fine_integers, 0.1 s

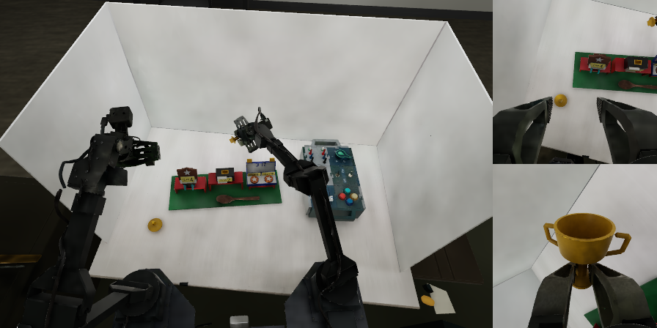R 624 -21 133, 53 34 -78, -67 -40 -63, 15. L 297 262 434, 45 5 -89, 9 -100 -1, 50. Camera -167 -8 1059, 57 -4 -82, -6 -100 1
62411,-2076,13252,-21933,12281,-4172,1464,29696,26196,43396,-30180,-1360,-7300,5047

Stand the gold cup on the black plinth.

61157,1165,14397,-22046,10105,-5044,0,29696,26194,43383,-30187,-1338,-7298,5038
